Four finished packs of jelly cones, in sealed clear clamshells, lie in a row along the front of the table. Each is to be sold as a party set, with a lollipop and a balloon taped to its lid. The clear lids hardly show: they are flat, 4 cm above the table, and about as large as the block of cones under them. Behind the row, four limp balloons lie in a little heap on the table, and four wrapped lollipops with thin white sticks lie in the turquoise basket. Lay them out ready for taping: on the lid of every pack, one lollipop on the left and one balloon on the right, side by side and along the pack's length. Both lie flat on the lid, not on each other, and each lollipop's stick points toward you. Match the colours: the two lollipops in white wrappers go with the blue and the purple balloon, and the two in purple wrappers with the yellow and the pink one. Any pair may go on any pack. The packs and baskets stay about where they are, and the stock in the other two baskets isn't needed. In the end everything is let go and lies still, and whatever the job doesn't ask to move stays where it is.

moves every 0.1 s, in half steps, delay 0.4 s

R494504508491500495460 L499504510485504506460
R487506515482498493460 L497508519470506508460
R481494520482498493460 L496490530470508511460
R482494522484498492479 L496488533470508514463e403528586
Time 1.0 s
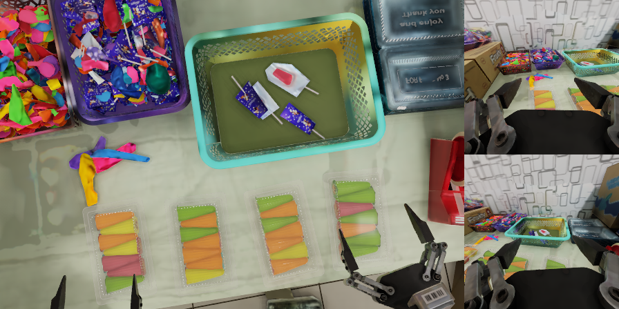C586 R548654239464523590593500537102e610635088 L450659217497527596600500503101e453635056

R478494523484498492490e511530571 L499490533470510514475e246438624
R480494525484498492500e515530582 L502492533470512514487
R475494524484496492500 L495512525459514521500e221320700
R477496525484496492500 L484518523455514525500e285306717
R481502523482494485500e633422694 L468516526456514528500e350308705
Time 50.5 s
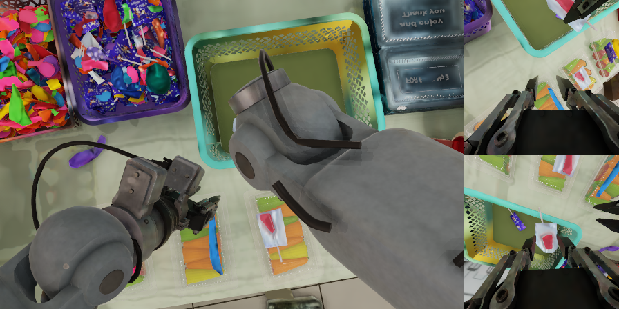C586 R508671265497599511414503449043e564537213 L487676245535592519587475459037e403571171

R467502452497508503490 L446498512505506504500
R474500460500508500490e512524510 L448500509503506503500
R467498452501516498490e517534514 L439498511507514504500
R452504429497516503490 L419498516509512505500e498464490
R470502454497508503490 L449498512505506504500e510458503
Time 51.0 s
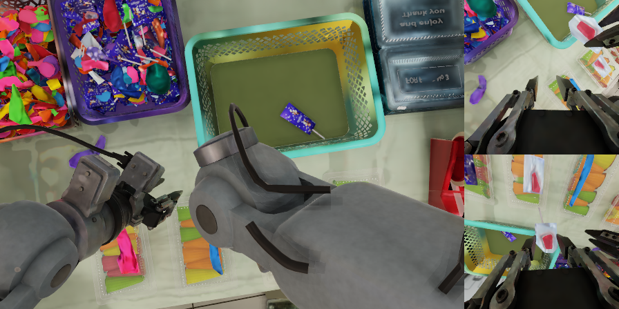C586 R500671252498599511409502460043e565538214 L472677248535591521584480449037e401563167

R475502458499508502490e507532511 L444498511503508505500
R468502450500516500490e506546515 L439498511507514504500
R455504429499516502490 L418498517509512505500
R470502454499510502490 L447498511503506503500
R474510460499508502490e497544510 L449498512505508504500e503486500
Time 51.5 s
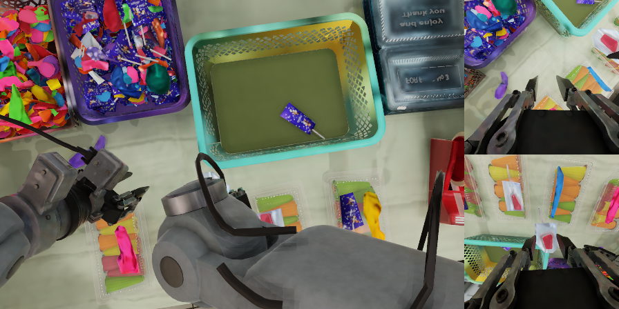C586 R493671242499599513404503471043e565543216 L459677250534591522578485439037e400558166

R470520454500516500490e493562512 L437498513507514504500e501488498
R459528434496518502490 L418498515509514505500
R473516457497508500490 L446498512506506502500
R487522481500504500490e499550507 L451498512505506504500
R492530494500508500490e506564508 L453498510506512502500
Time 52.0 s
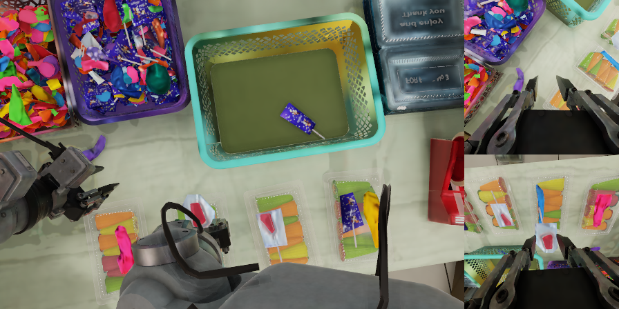C586 R486672231501599514401503484043e564552218 L445677252535591522570490429037e400556164

R492536485496508502490 L444500511505508504500
R492526494 L452502507505506504500
R493520496502504501490 L464502506503506503500
R497514497e506538502 L476502504
R500514500e512542502 L485508506502502501500e494514498
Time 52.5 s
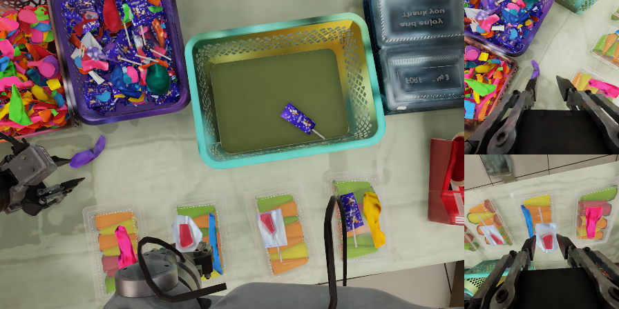C586 R481679223501599513400502492043e561564219 L432677254535591524563496422037e399556164

R498514499 L492512506e496518499
R500512503 L493512505
R500510503 L492510506503502500500
R500512503e506526499 L494512508
R502512504e506530499 L494512508
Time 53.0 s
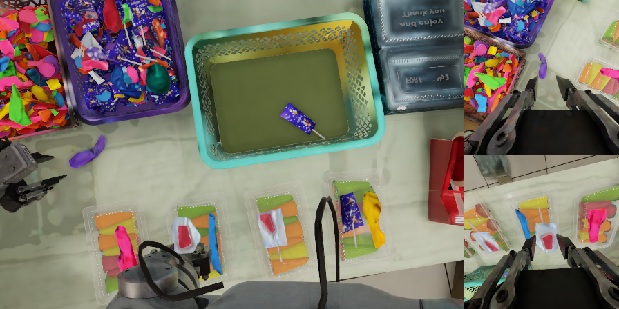C586 R480683222501599513400502494043e561571220 L425678255534591524559499419037e399558164

R500510500 L495508506502502501500
R499504502 L497502503
L500500503
hold
hold
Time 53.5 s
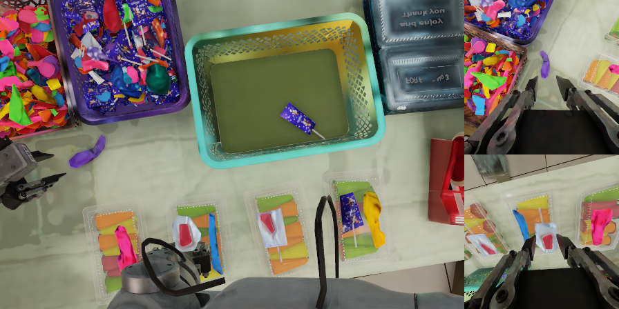C586 R480685223501599513400502494043e562575220 L423681257534591524558500419037e399561165

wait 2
R502500501500500500514 L506526508
R502500501500500500510 L514556514500504500500
R501482498500500500508 L519564511
R501466496 L515556510
R501452498499514502500 L509538510
R506450502499530504500e524488502 L509528508
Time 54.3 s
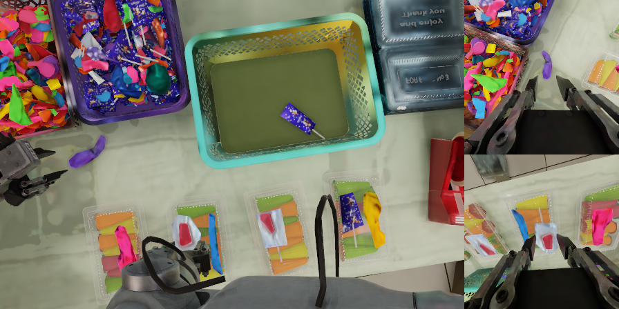C586 R480686223501599513400502494047e562575220 L424685258534591525557501418037e400563167

R516454516499536507500e536490504 L503512505
R522462521499536507500 L500504503e497512497
R528472529499536507500 Le495508496
R530478530498536506500
R532486534498536506500
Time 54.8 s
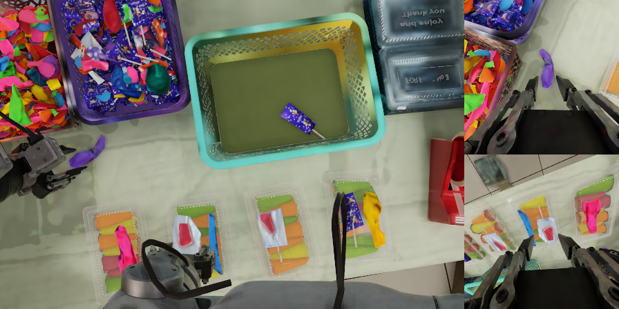C586 R481677223501599512400500509052e566573220 L428696260534591524556501417037e404570172

R532490534498536506500
R533494535498538506500e535488498
R532498537499538507500e533488498
R535498542501538506500
R538500539499538504500
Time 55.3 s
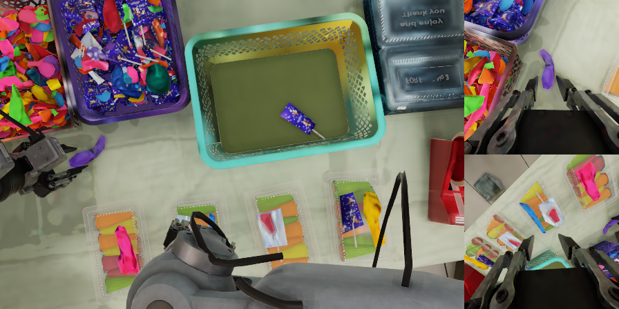C586 R489671231500599511409496541052e576572220 L428696261534591524556501417037e404572172

R533500538498538506500
R532500537498538506500
R533500538498538506500e528500495
R532500537498536506500e503422497
R538500542499536504500
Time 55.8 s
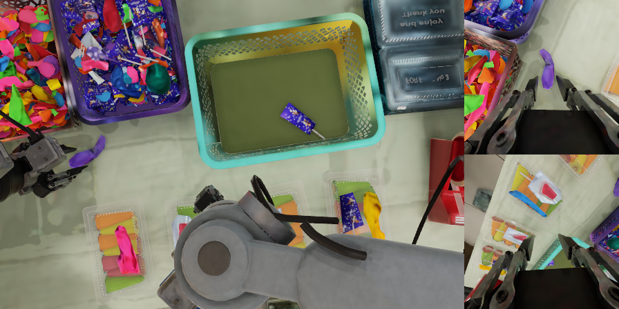C586 R498671240498600510429492570052e585570220 L427696261534591524556501417037e404572172

R551494558504538498500
R550496555501538498500e479416491
R546498551500536500500
R544498550502538501500
R543500546500538503500e489458491
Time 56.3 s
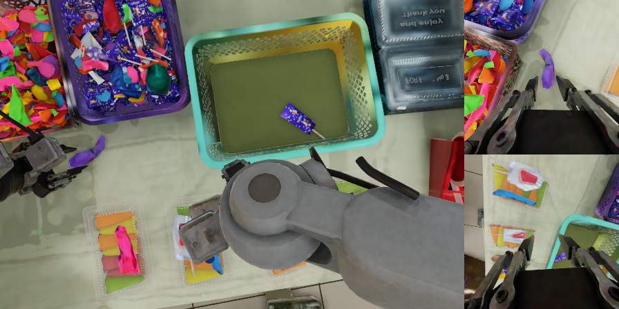C586 R504671247494600506457492590052e588560218 L427696261534591524556501417037e404572172

R544498547500536500500
R544498547499536502500
R541498545499538502500
R543498546499538502500e484472494
R541498547499538502500
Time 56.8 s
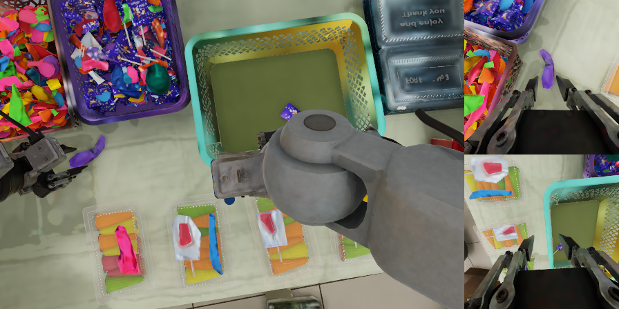C586 R514671258494600506491494599052e585546216 L427696261534591524556501417037e404572172

R543500549499538502500
R543504546499538502500
R544504544499538502500e477486496
R539508540500534500500e474492499
R535510539501528498500
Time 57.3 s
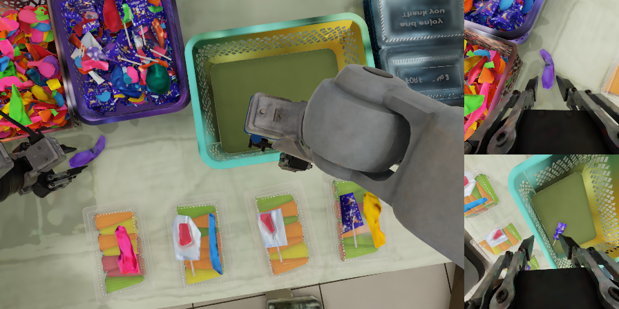C586 R522671267492600504525498597052e582542215 L427696261534591524556501417037e404572172

R527512527498522499500
R517518514497516500500e475502502
R511520509500508500500
R509518505
R507516504501504498500
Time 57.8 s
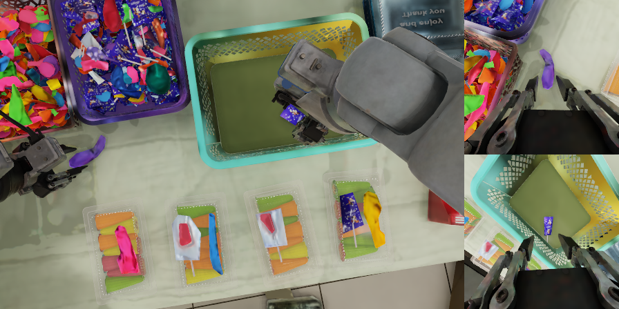C586 R529673276491599505553500585052e579541215 L427696261534591524556501417037e404572172

R505516504500506500500e473502501
R503516503e470500501
R509514505500504497500
R507508504
R504504501
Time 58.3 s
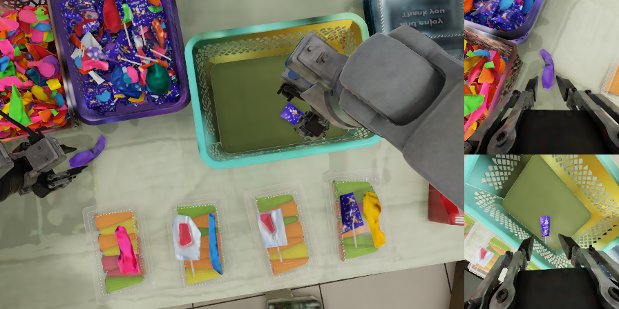C586 R530677277491599505558501581052e576543216 L427696261534591524556501417037e404572172

R504500501
R504502501
R504502501
R504502501
hold
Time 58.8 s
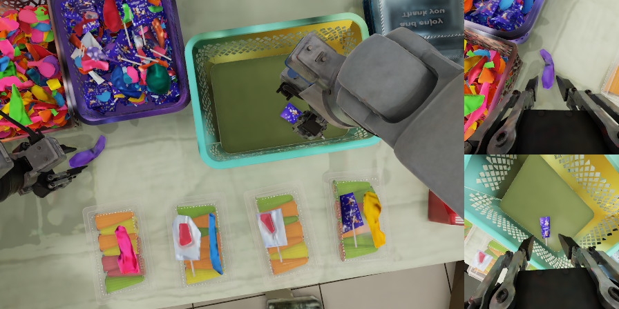C586 R531679278491599505560502580052e572544216 L427696261534591524556501417037e404572172

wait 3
R499530502498498499493 L500500500500502500463
R496560502498498499493 L500500500500502500463
R497548497498500499495 L502500501500500500476
R499540502 L503500500500500500481
R495544509 L503500500500502500481
R496546502 L503500500500502500481
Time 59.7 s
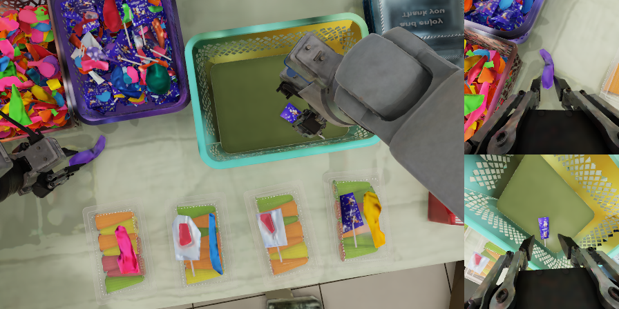C586 R531683279492600505560501580049e571546217 L427696260535591524556500417023e404572172

R497534500
R499516504 L493488496
R499504502 L490476494
L489458488500496500490
L496452483
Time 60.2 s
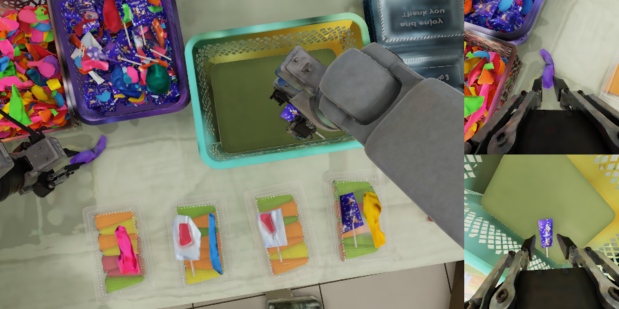C586 R530695279492600504560502580046e568556219 L428696261535591524555500417020e404571171

L501464490
L513478490500494500490
L520486488499490502490
L527486486497494500490
L523486491498496499490
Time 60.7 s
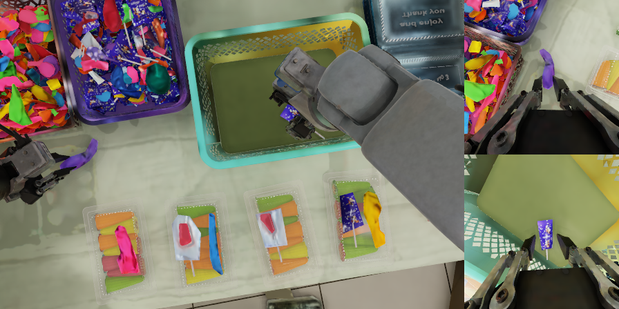C586 R530696279492600504560502580046e568557219 L426688258535591524557500418020e401566168

L515488494500494500490e489498485
L512490495e489500485
L517490496500496500490
L512492495
L514490496501496498490
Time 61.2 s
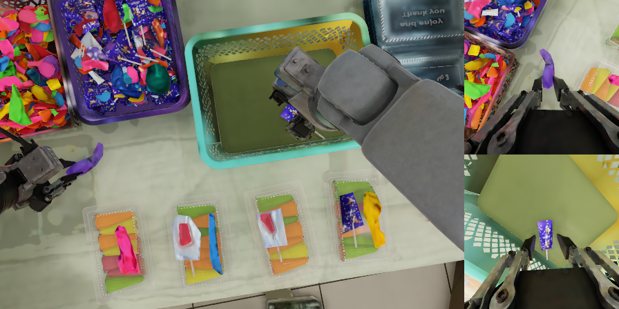C586 R530696279492600504560501580046e568557219 L430685255532592525563500422020e399563165

L508492499
L504496501
L500496503
L500496503
L499496504
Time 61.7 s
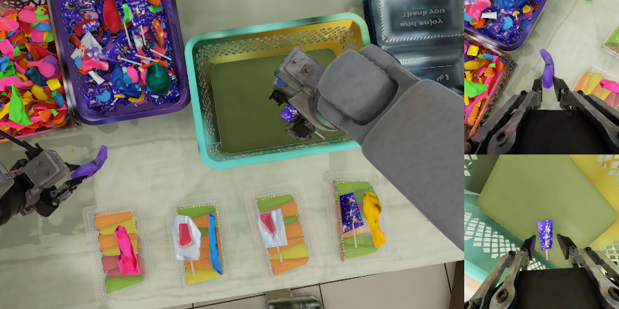C586 R530696279492600504560501580046e568557219 L433684253531592526565499424020e397562162

L499496504
L499496502
hold
hold
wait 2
R500500500499498502460 L529498490499492502490
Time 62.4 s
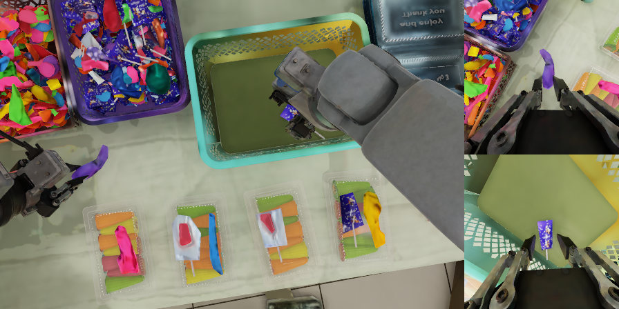C586 R530696279492600504560501580046e568557219 L433683254531591526565499424020e397562162

R500500500499498502460 L555494481496482502490
R502502501500500500466 L565492476496488499490
R501502498500500500476 L563494477497488500490
R501502498498500499476 L565496476499482502490
R501502498498500499476 L580496470498484499490
L556500476497490497490e510484513
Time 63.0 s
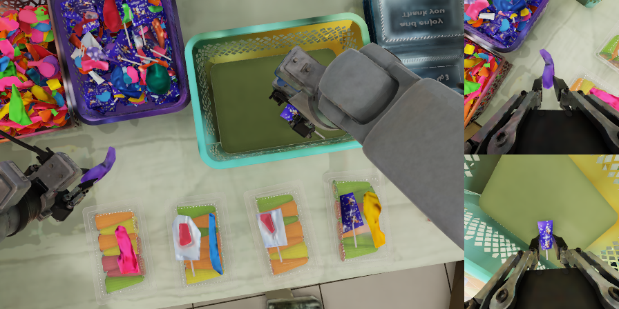C586 R530695279492600504559502581025e568557219 L441682251528592527572499430020e396561161

L553500477497490500490e517478520
L554498480499484504490
L575498469497484500490
L556500476498490499490
R501492498 L555500478498490499490e524482528
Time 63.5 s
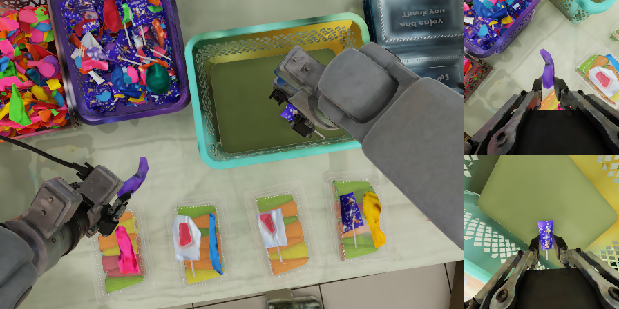C586 R530696279492600504559502580025e568557219 L454682247523593530581498441020e397561162

R501484498 L560500477499484502490e532478537
R501476498 L571498471499484502490
R502480501 L549500478500490500490
R502474501 L554500480500490500490
R503464500500502503490 L562498479500482500490e533502535
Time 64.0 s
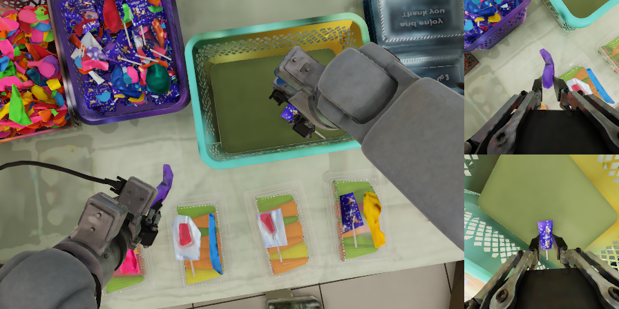C586 R530695279492600503559502581025e568557219 L468681242518593532589498455020e401559167

R502454501 L580498470498484499490e539508540
R500466500 L551500480500490500490
R498460499502502507490 L552500481501490498490
R500446497502502510490 L559500479500482500490
R502434501504504511490 L577498470498484499490
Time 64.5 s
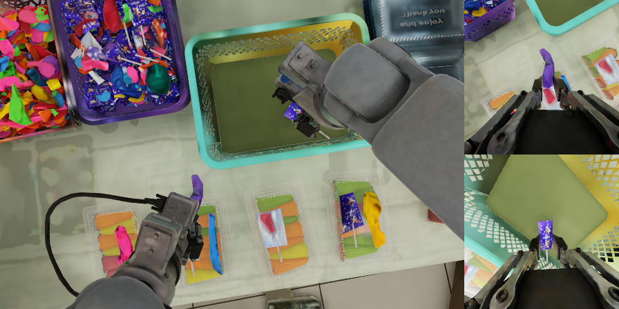C586 R531688278492600504560502580025e570551218 L484680236511593534596499471020e409559175

R494454501504502508490 L552500481501490498490e525526523
R496480499e495478493 L552500481501488498490e526534522
R494494498e484488497 L560500477501482498490
R500496500 L578498472503484497490
R499496502 L551500480501488498490
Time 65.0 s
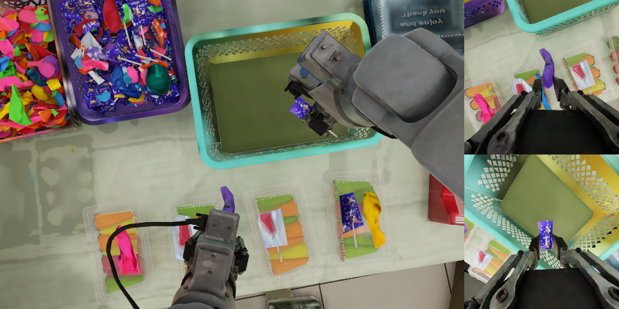C586 R532677278486599506561504579025e575543216 L497679232507593536599499483020e418563184

R497494500 L552502481500488497490e536542519
R497494500 L561500480501482498490e550554524
R499496502 L576502475501482498490
L552502481501488498490
Re488496498 L540508489501490498490
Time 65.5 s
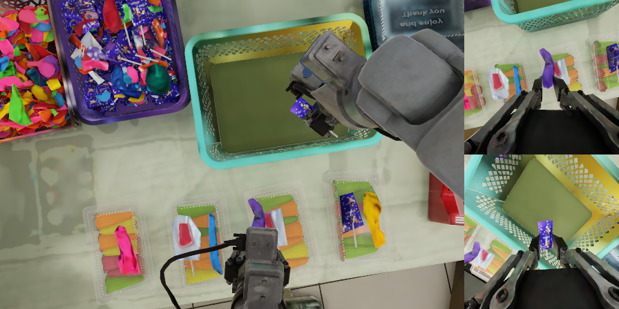C586 R532677278486599506561504579025e574541215 L509679227502593538600499497020e427570190

Re488496498 L536512494501490498490
L540512492501492498490e538534508
L528510495500492500490e529530506
L525510495501494498490
L514506499
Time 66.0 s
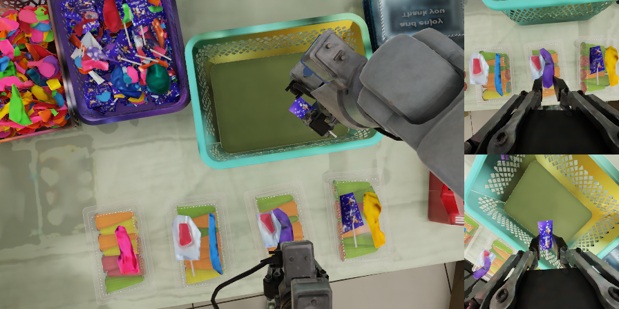C586 R531677278485599506561504579025e574540215 L523679223498592539599498510020e439578195

L504510501
L499514507
L499516507
L501516506
L501518506
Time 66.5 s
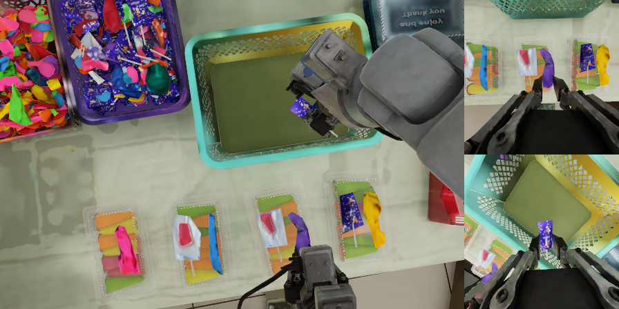C586 R532677278485599506561504579025e573540215 L528681222496592540599498515020e446583196

L502514504
L502508501
L503504500
hold
hold
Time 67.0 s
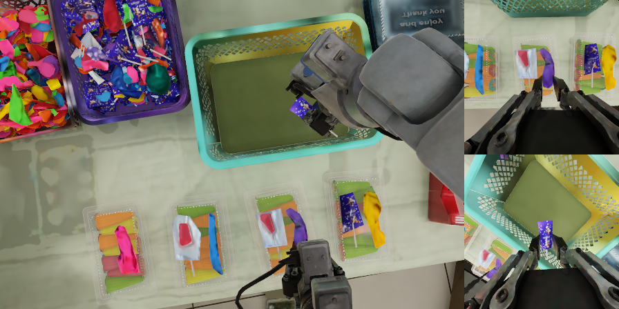C586 R531677278485599506561504579025e573540215 L528684224496592540599498515020e446584196

hold
hold
hold
L500500500500500500514
L500500500500500500510
L500500500500500500508
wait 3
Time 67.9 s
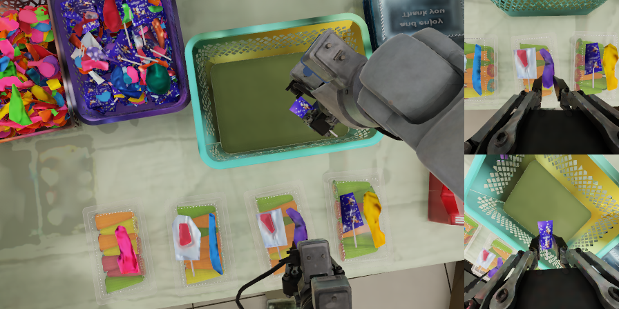C586 R531677278485599506561504579025e573540215 L528685224496591540599498515025e446585196

hold
L501484493
L502468486
R494476492499506502490 L474460491
R487452484496512505490 L445464501498500499500
R489454485499508504490 L448476503
R471472476499508504490 L452482504
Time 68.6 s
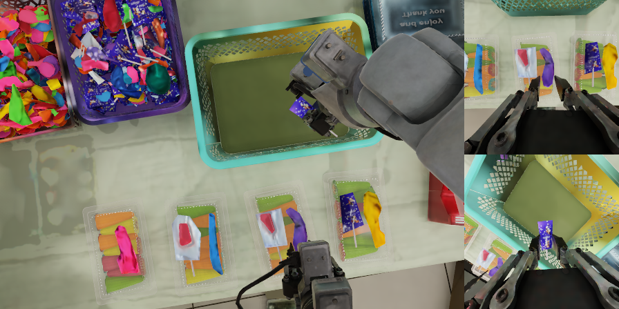C586 R531677278485599506561504579025e573539215 L528684223496591540599498515029e445584196

R452484460496512505490 L440486507
R443486453496512505490 L424488513497500500500
R464492468497506503490 L454492506
R463496469497506503490 L455494507
R451500465496510505490 L442494507
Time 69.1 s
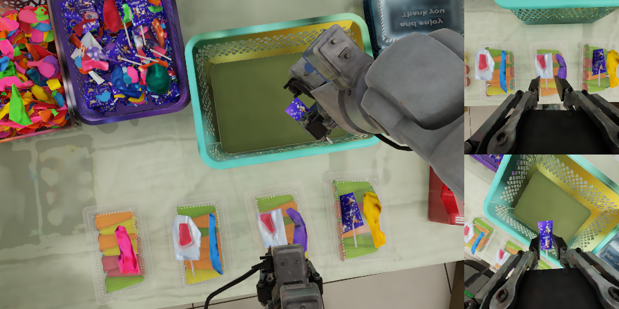C586 R527668274482598506568508573025e575533212 L517677223497592539599497514029e434579193

R439500454495510506490 L423492514498498499500
R463500469497506503490 L454494508
R465500471497506503490e513510506 L454494508
R451500465496510505490e519516508 L441492508
R437502450493512505490 L423492514
